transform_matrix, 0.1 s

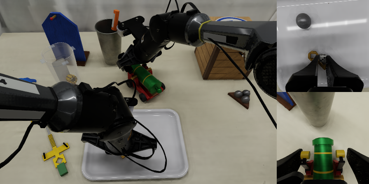R 481 18 71, 43 33 -84, 60 -80 -1, 83. L 211 45 22, 16 -1 -99, -9 -100 0, 12. Camera 20 10 484, 63 -1 -78, 1 -100 2
right matrix: 0.672 0.604 0.429 0.481 0.505 -0.797 0.331 0.018 0.542 -0.007 -0.841 0.071; gripper: 0.083
left matrix: 0.983 -0.090 0.162 0.211 -0.089 -0.996 -0.013 0.045 0.162 -0.002 -0.987 0.022; gripper: 0.012

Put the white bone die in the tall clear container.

right matrix: 0.662 0.605 0.442 0.483 0.503 -0.796 0.336 0.021 0.556 0.000 -0.831 0.073
left matrix: 0.983 -0.088 0.163 0.213 -0.086 -0.996 -0.022 0.042 0.164 0.008 -0.986 0.021; gripper: 0.003
